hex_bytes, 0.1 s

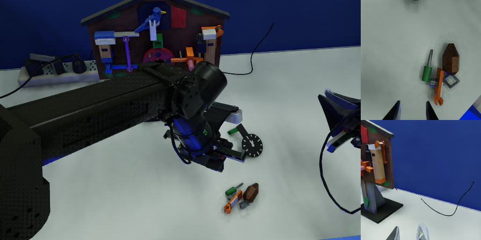R 278 428 451, -59 -9 80, 81 -1 59, 15. L 68 537 371, 39 92 4, 76 -30 -58, 23. Camera 618, 0 73 68, 100 0 0

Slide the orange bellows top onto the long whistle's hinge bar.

800804803800800800D687AE888829841730860BD0
